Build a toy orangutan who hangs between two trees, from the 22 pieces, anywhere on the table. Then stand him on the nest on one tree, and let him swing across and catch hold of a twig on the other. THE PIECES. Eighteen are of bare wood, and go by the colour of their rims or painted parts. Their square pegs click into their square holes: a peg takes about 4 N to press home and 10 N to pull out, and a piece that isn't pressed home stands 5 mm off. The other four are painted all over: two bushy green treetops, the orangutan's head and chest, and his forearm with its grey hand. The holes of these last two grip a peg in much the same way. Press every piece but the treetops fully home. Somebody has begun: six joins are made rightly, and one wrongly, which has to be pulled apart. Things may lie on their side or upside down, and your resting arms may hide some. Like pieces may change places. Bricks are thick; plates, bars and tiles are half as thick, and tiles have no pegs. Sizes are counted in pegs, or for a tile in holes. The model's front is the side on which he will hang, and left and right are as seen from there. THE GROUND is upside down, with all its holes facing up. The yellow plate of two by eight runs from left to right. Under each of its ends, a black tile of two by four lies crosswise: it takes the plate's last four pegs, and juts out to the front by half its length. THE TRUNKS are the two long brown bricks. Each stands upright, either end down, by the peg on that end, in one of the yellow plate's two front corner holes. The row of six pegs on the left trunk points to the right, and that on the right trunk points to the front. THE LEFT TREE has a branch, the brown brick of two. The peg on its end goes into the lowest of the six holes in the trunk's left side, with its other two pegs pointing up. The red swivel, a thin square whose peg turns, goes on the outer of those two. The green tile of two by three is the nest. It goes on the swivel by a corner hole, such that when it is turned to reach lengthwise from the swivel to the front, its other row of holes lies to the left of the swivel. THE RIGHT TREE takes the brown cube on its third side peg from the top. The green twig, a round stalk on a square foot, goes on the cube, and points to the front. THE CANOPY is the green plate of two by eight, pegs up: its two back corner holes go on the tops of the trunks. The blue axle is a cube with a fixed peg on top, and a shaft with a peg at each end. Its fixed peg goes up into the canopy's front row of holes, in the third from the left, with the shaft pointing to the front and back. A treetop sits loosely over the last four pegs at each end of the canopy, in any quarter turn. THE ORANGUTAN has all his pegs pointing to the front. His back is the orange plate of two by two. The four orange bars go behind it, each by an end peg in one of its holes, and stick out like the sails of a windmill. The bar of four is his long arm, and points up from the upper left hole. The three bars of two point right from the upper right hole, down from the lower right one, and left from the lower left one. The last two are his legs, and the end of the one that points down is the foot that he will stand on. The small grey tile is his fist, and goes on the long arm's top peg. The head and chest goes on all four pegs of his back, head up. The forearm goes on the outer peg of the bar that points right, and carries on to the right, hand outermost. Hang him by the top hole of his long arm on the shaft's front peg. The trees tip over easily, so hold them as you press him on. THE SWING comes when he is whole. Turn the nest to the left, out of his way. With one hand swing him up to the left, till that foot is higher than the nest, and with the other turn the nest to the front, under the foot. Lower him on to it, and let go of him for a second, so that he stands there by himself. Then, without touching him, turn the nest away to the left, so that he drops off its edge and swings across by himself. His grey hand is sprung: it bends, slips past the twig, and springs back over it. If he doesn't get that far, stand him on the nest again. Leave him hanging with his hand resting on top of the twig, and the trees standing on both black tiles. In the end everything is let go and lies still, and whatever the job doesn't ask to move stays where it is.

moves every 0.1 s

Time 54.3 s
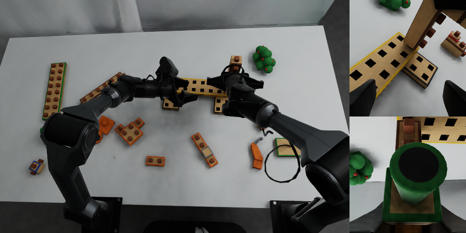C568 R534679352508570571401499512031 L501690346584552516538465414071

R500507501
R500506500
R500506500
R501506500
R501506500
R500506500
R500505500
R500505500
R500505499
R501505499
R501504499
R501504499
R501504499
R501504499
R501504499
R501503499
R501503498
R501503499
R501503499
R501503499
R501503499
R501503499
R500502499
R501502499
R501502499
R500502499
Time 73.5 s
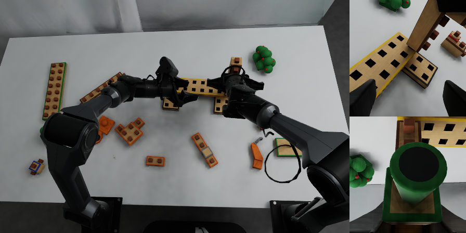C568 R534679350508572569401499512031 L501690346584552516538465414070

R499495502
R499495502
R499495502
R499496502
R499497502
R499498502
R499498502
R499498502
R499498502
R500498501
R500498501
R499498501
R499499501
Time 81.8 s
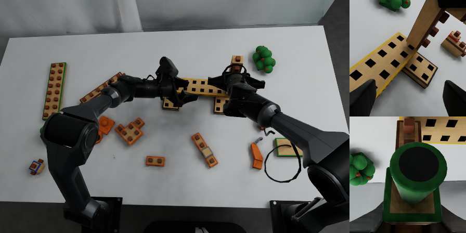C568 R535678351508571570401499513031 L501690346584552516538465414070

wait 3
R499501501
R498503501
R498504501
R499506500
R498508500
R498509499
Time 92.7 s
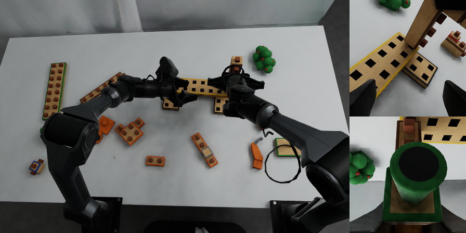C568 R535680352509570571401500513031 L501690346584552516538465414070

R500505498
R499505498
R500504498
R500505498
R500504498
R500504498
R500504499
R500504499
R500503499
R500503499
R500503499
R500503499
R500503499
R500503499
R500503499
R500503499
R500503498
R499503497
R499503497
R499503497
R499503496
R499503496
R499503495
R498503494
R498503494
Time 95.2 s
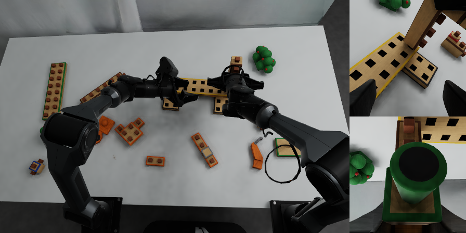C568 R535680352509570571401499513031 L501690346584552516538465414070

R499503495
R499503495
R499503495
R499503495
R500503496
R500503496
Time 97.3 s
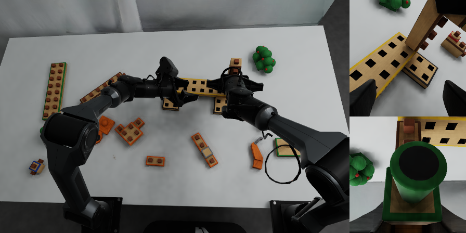C568 R534681350509570571401500513031 L501690346584552516538465414070

R500500496
R500496499
R500496499
R500496499
R500496499
R500496499
R500497499
R499497499
R499497499
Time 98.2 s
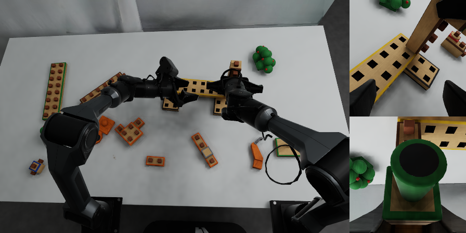C568 R534681349509571570401500513031 L501690346584552516538465414070

R499497500
R500497501
R500497501
R500498501
R500498501
R500498501
R500498501
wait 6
R500501501
R500503501
R502516495496502500490
R505529489492504500490
R507540483488506500490
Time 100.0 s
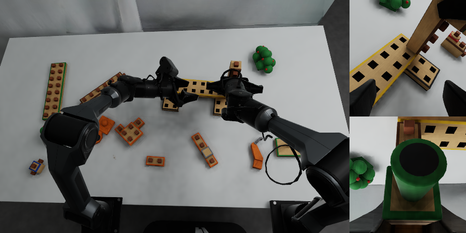C568 R534681349509571570401500513031 L501690346584552516538465414070

R509550478485507499490
R508546480486507499490
R508542482488505499490
R508542482488505498490
R507542482489505498490
R505527490493503498490
R502512497498500499490
R500502501501499498490
R499492504503498498490
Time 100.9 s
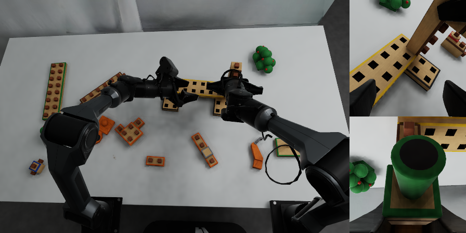C568 R534682348510572569401499515031 L501690346584552516538465414070

R500496502502498498490
R501498502
R500498502
R501498502
R501498502
R501498502
R501498502
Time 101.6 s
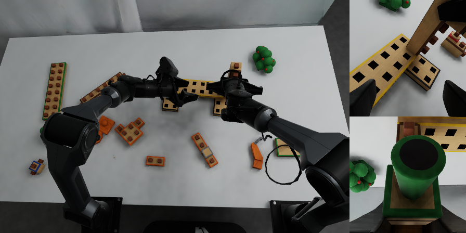C568 R534682348509572569401499514031 L501690346584552516538465414070

R501498502
R501499502
R501499502
R501499502
R501499502
R501499502
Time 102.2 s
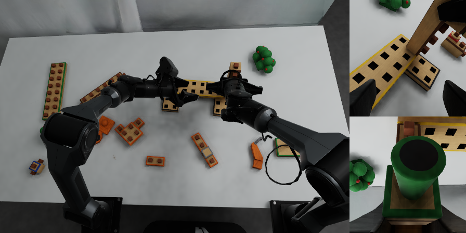C568 R534682348509571570401500513031 L501690346584552516538465414070

R501499501500500500530
R501499501500500500530
R500499501500501500524
R500500500500502502506
hold
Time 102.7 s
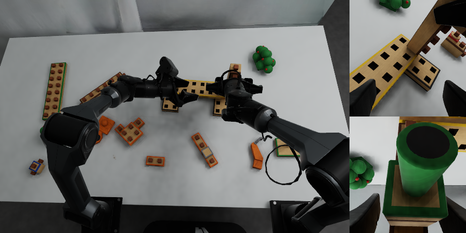C568 R534682349509571570401502511060 L501690346584552516538465414070

hold
hold
R499494494 L503500503502504501515
R498488488 L507500506504508502515
R498478479 L510501509507513503508
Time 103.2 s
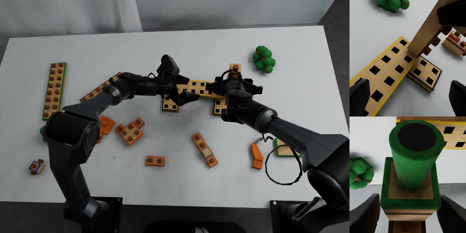C568 R533679347508571570401499513060 L502690348584552514534469411084

R498472470500501501500 L512504510509517505500
R504472466499505505500 L512507510510519506500
R509474466498509509500 L511510510510520507500
R514482472498513514500 L508513509510519508500
R516488478498515517500 L506515509510519509500
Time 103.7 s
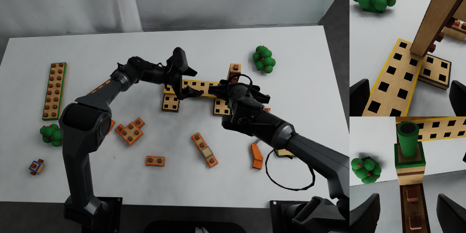C568 R534668336506571570403487522060 L507693354582558501512485402084

R516492482498516518500 L503517509510519510500
R516492484498516519500 L501519510510518511500
R517492485499516519500 L503525509509517511500
R517493485499516520500 L506531509509516511500
R516493485499517520500 L505524504506511508500
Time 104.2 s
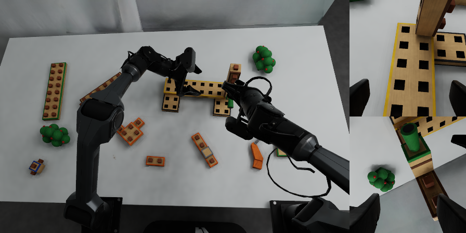C568 R540664330503573568416464542060 L508702358572569492490499400084

R515493485499516520500 L503514500503506505500
R513493485499516520500 L501504499501502502500
R513493485499516521500
R512494485499515521500
R511494485499515521500
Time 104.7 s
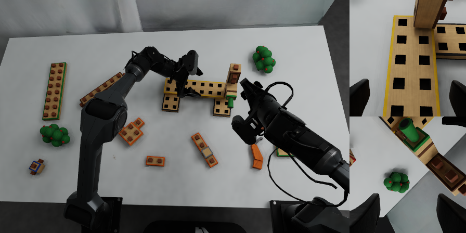C568 R545661324499573568440445558060 L509704358570571491487500401084

R510494486499515521500
R509494486500515521500
R509494485500515522500
R509495485500515522500
R508495485499515522500
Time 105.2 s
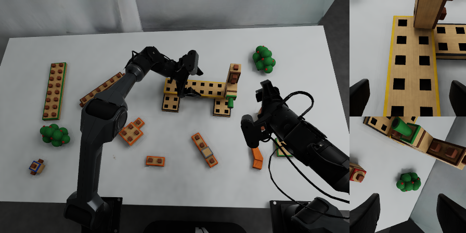C568 R549659318493572569470432567060 L509704358570571491487500401084

R508495486499515522500
R507495486499514522500
R507495486499514522500
R506495486499514522500
R506496486499514522500
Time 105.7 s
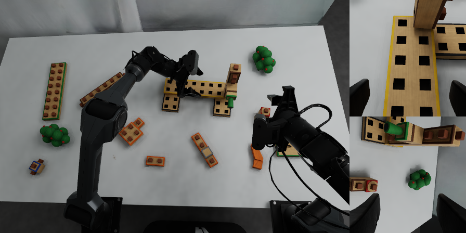C568 R553657313487570571504429571060 L509704358570571491487500401084

R505496486500514523500
R505496486500514523500
R504496486500514523500
R504496486499513523500
R504497487499513523500
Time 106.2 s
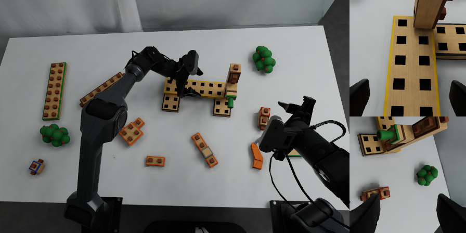C568 R555655307482565574537435566060 L509704358570571491487500401084

R503497487499513523500
R502499487499513523500
R503499488499513523500
R503499488499512523500
R502497488499512524500
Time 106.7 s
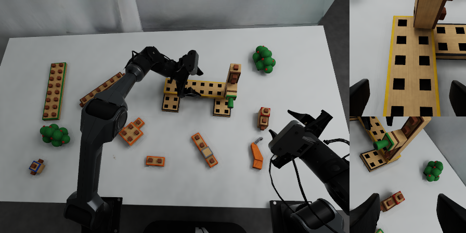C568 R557654301477559577566452557060 L509704358570571491487500401084

R501498489499512524500
R501497489499512524500
R501497489499511523500
R501497489500511523500
R500498493500507517500
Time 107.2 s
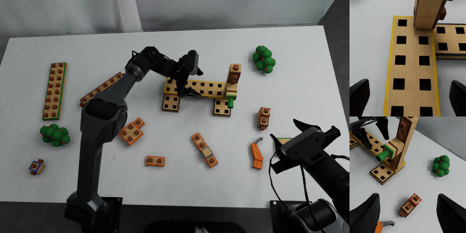C568 R558654296472553580586476546060 L509704358570571491487500401084

R500499494500507516500
R500498494500507516500
R500498494500507516500
R500498493500507517500
R500498493500508518500
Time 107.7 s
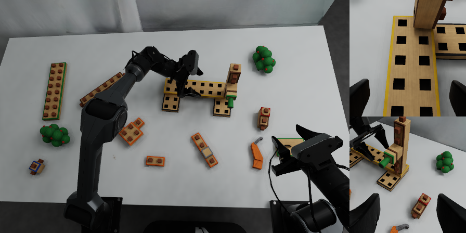C568 R558653294470547583593494537060 L509704358570571491487500401084

R500498494500507516500
R499498497501504510500
R499498499501502505500
R499498500
R499498500
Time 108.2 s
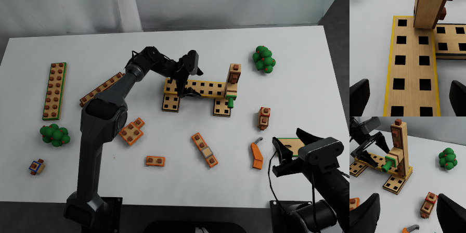C568 R558653293469545584594505533060 L509704358570571491487500401084

R499498500
hold
hold
hold
hold
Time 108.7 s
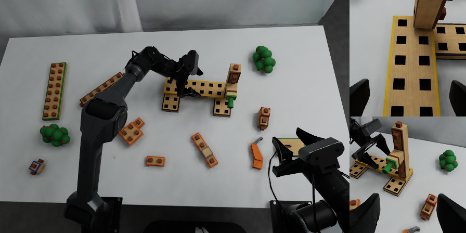C568 R558653293468543584594505533060 L509704358570571491487500401084

L506507499
L511512498
L514515498
L511511500
L509508502
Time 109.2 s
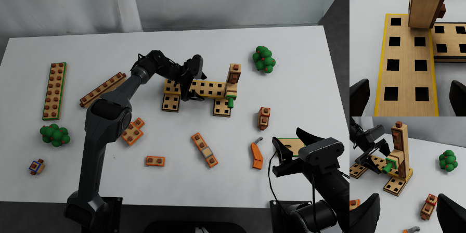C568 R558653293468543584594505533060 L512708356569572489485499401084

L508506503
L508506503
L508507502
L508507502
L508506502
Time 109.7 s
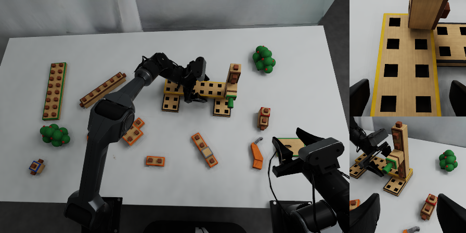C568 R558653293468543584594505533060 L515711356569572489485499401084

L508506503
L506504503
L503502504
L502500504
L501499504
L501499503
L501500503
